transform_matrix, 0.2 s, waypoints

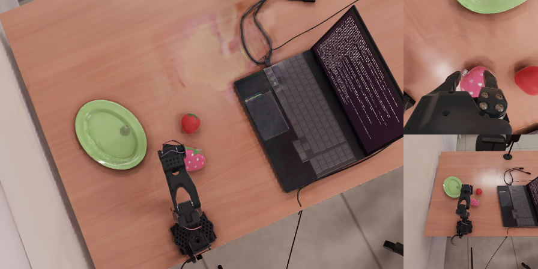R 173 -34 67, 3 0 -100, 83 -55 3, 29. Camera -96 15 1587, 19 -9 -98, -44 -90 0
matrix: 0.553 0.832 0.035 0.173 0.833 -0.553 -0.002 -0.034 0.018 0.030 -0.999 0.067; gripper: 0.029

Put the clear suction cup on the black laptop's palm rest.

matrix: 0.319 0.948 0.014 0.214 0.948 -0.319 0.005 0.009 0.009 0.012 -1.000 0.068; gripper: 0.011
